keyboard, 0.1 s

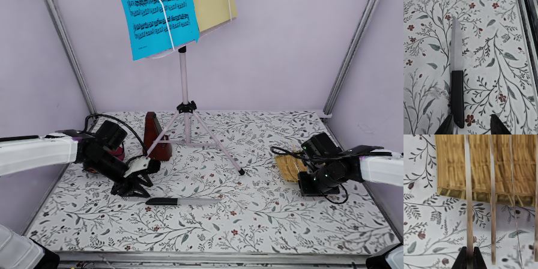R 319 598 427, -1 93 37, 100 1 0, 4. L -169 553 403, 65 76 -3, -4 0 -100, 37. Camera 663, -1 65 76, 100 2 0

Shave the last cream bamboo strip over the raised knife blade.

R> f5 w1 x4 L> a1 r1
